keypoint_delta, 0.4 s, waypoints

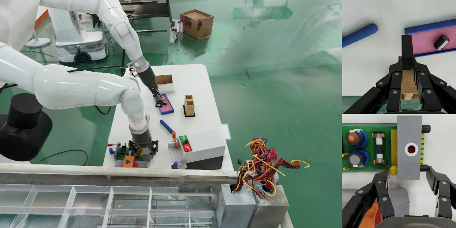R -114 838 726, 4 97 26, 100 -3 -3, 54. L -56 783 1032, 33 94 12, -17 -7 98, 14. Camera 876, -1 64 77, 100 1 0

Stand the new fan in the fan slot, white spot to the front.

R500500500512500499488500500 L476492481481512435459506463
